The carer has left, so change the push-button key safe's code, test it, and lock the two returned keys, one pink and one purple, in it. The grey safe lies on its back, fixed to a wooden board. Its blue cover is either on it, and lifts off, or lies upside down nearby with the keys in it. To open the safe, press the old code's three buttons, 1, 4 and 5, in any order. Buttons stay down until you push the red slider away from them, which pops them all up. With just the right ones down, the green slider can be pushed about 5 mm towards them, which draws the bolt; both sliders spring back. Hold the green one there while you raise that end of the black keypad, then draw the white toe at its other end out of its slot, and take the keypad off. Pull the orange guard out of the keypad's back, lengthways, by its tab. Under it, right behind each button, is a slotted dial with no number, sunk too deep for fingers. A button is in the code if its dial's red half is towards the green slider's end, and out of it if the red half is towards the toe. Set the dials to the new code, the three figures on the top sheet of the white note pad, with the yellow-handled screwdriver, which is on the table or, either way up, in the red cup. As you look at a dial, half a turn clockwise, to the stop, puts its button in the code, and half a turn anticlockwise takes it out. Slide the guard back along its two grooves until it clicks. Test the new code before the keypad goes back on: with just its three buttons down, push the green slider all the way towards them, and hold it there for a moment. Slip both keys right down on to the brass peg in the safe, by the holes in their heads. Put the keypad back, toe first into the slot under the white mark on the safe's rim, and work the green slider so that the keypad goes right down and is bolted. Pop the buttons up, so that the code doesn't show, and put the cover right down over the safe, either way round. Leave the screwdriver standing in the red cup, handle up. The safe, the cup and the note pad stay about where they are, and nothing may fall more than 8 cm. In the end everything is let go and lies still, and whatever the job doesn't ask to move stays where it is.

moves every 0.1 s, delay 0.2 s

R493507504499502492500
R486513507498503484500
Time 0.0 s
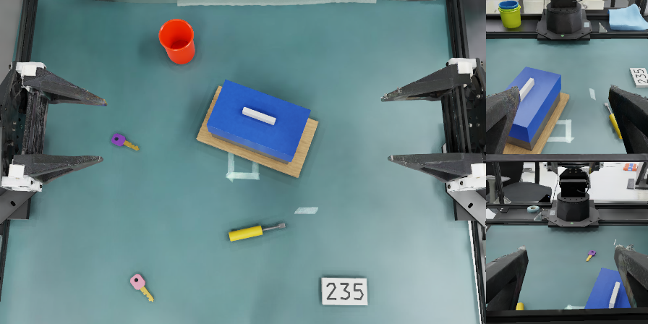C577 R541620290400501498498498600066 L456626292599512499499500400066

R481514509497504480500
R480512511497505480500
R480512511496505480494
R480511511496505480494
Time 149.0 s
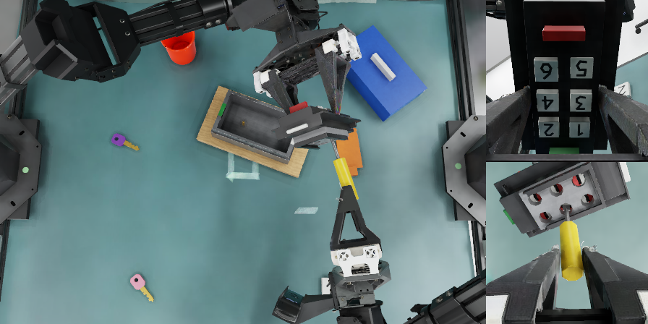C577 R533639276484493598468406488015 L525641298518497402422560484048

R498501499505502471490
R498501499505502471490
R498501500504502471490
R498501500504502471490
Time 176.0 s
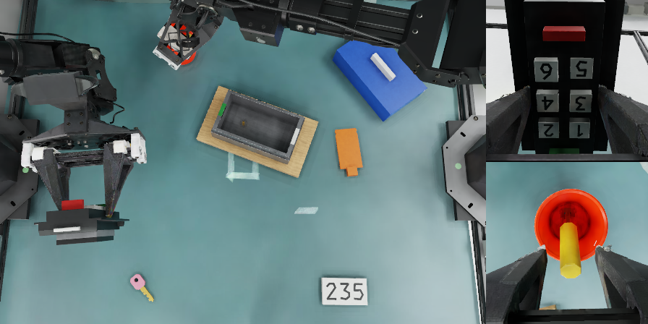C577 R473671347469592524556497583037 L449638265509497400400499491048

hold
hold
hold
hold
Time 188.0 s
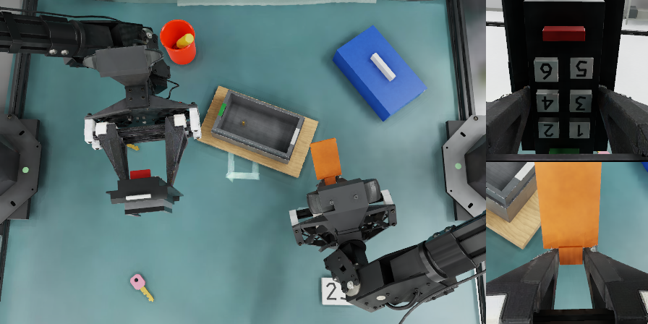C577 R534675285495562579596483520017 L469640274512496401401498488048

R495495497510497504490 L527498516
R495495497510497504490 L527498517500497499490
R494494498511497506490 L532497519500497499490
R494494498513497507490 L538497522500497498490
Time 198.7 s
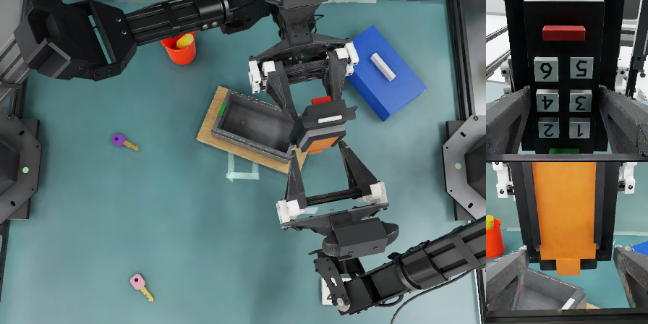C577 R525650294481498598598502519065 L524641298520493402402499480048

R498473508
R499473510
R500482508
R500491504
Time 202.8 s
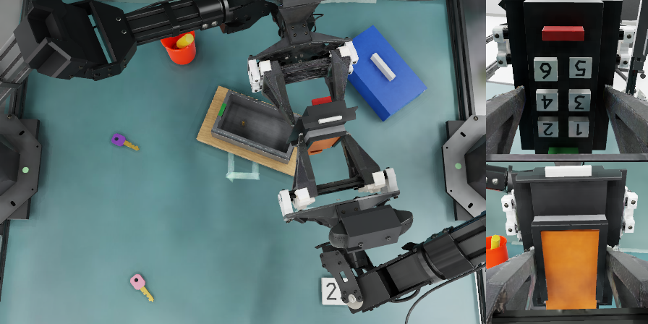C577 R525640296479499598598501521048 L524640299520492402402499480058

L498498516
L498499513499498500500
L498499510
L498499510499499500500
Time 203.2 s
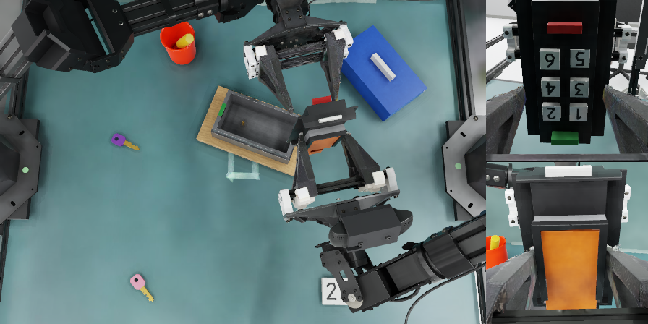C577 R525640296479499598598501521048 L523640304523491403403499477058

L499499509
L499499508502499500471
L499499506504499501471
L499499505506500502460
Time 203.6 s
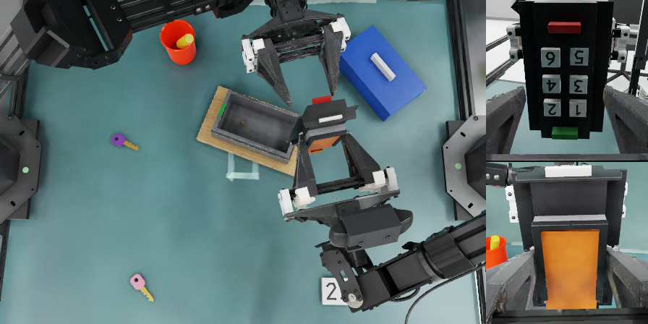C577 R525640296479499598598501521048 L523639306524491403403500476047

L499496506507500502469
L500494505505500501482
L500495504503499500500
L500496503
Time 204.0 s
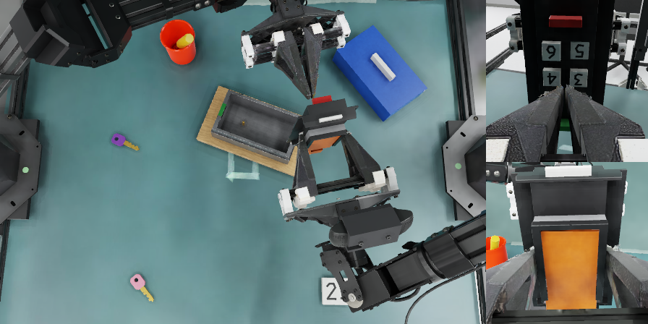C577 R525640296479499598598501521048 L522640307524496403403498476000

L499497503
L499496503
L499496503
L499496502
L499496501
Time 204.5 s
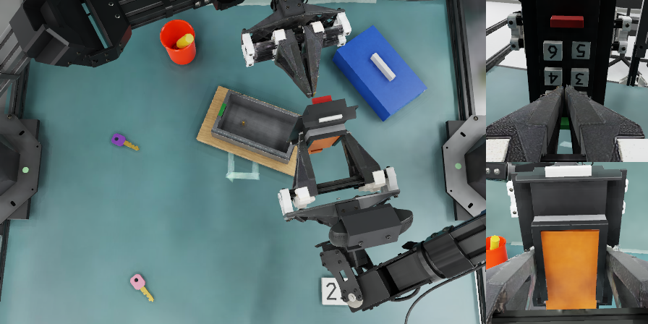C577 R525640296479499598598501521048 L523640308524498403403498476000

L499496500
L500496500
L500497500
hold
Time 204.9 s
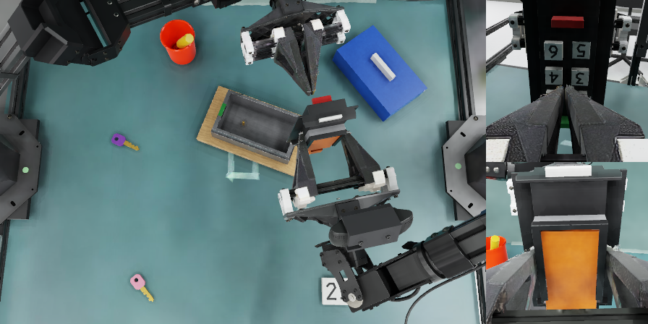C577 R525640296479499598598501521048 L522640308525498403403499475000

hold
hold
hold
hold
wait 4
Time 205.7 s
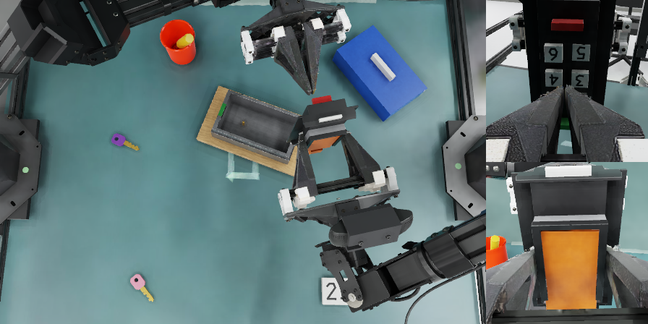C577 R525640296479499598598501521048 L523639308525498403403499475000

hold
L495503491502505501500
L490507482503509502500
L493506481502508501500
L498504483501505501500
L501502482500504501500
L502502481500503500500
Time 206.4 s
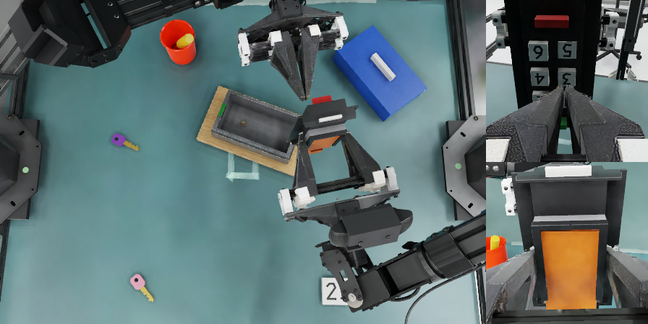C577 R525640296479499598598501521048 L520640306519501402402498481000

L503502480500503500500
L503502479500503500500
L502503484
L501503490
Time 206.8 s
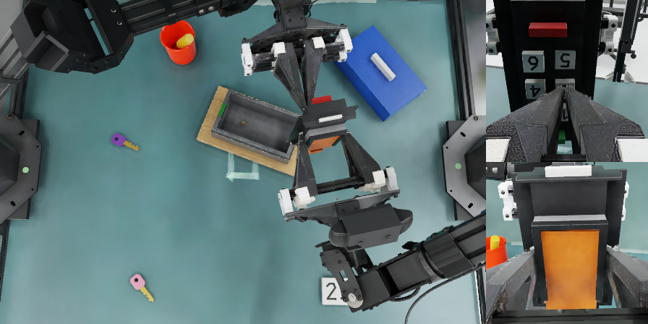C577 R525640296479499598598501521048 L521640300516501401401498484000

L498502508500499501500
L495502523500497501500
L495502521
L497501516
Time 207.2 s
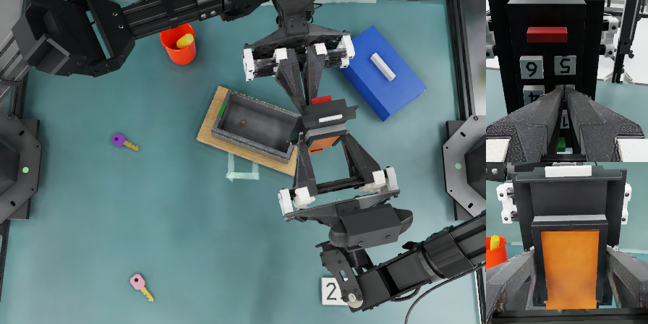C577 R525640296479499598598501521048 L521640301515501401401498485000

L499502505
L506508497503498501500
L512514495506495502500
L517518494507493503500
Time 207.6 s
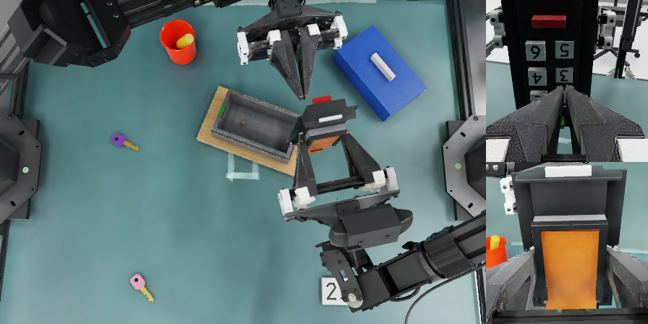C577 R525640296479499598598501521048 L520640307519502402402498481000

L518520494508493503500
L512514491505497502500
L506509489
L503505486
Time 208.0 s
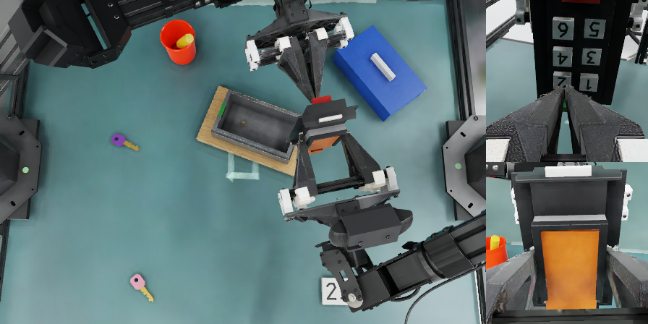C577 R525640296479499598598501521048 L525646307527512405404497472000

L503504482500503501500
L503503480500503500500
L503504478500504500500
L502503484
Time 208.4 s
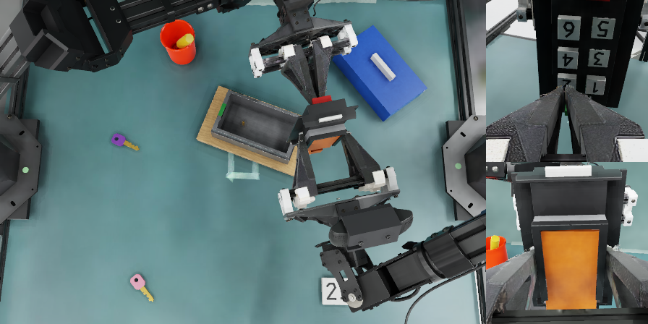C577 R525640296479499598598501521048 L526646303526512404404497473000

L501503489
L498504507500499501500
L495503523500497501500
L496503521500497501500
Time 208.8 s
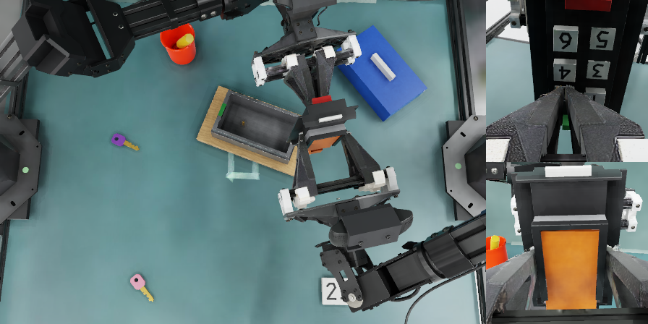C577 R525640296479499598598501521048 L527646301525512404403497475000

L494514517496501499500
L493523509493505497500
L494530503492506498500
L495532497493505499500
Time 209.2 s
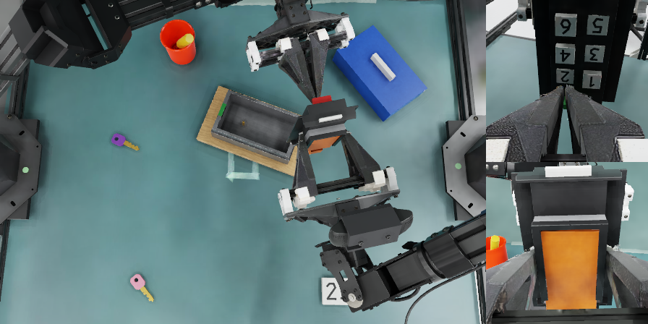C577 R525640296479499598598501521048 L524647308525509404403499475000

L496528496494504499500
L497525495494504500500
L499521492496503501500
L501516490497501501500
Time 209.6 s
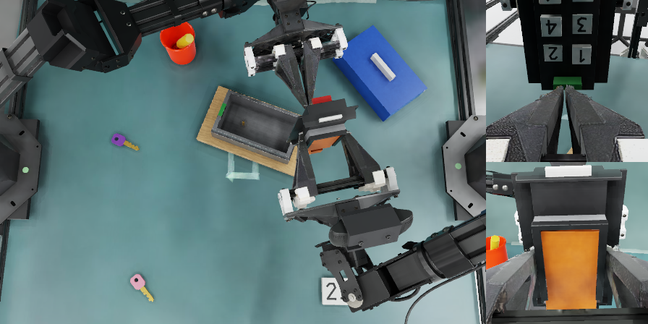C577 R525640296479499598598501521048 L523653307520503402402501480000

L502513488
L502512486
L502510484
L502507484
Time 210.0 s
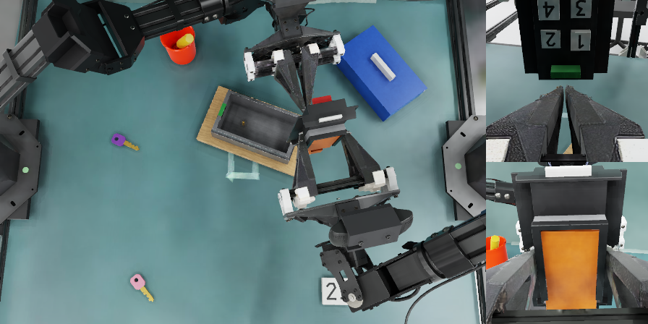C577 R525640296479499598598501521048 L523655306520502402402500480000

L501504488
L501502491
L500502494
L500502495
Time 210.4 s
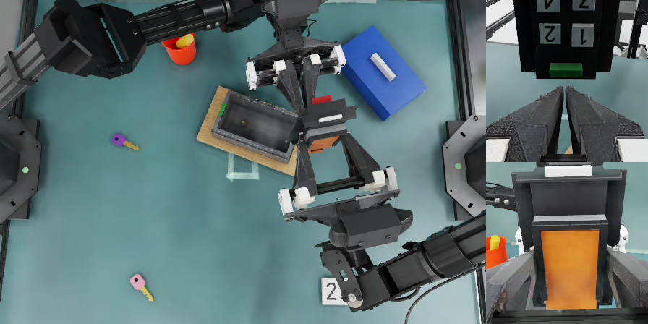C577 R525640296479499598598501521048 L523657304520501402402499480000

L500501494
L500501494
L500501495
L500500496
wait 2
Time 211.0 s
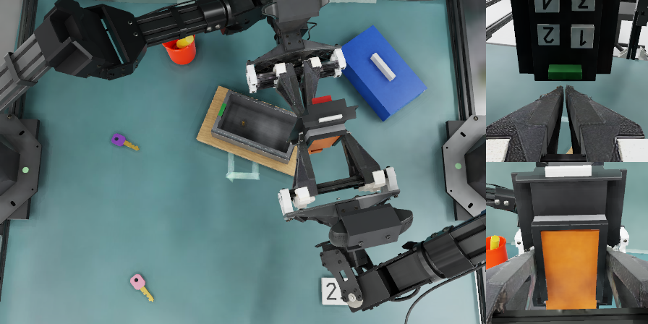C577 R525640296479499598598501521048 L523657302520501402402499480000

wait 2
L500496499498501499500
L500491498496501498500
L500488498495501497500
L500489499495500498500
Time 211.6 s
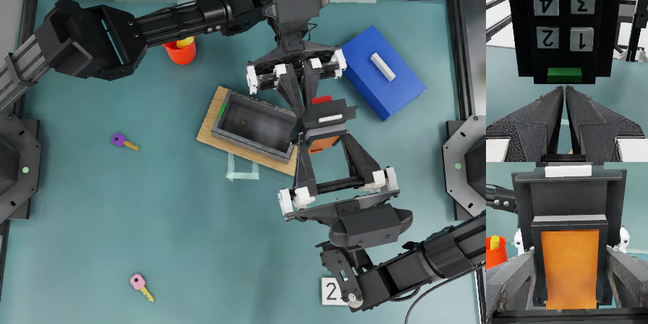C577 R525640296479499598598501521048 L523656302519498402402499481000

L500493499496500498500
L500496499
L500497499
L500497499
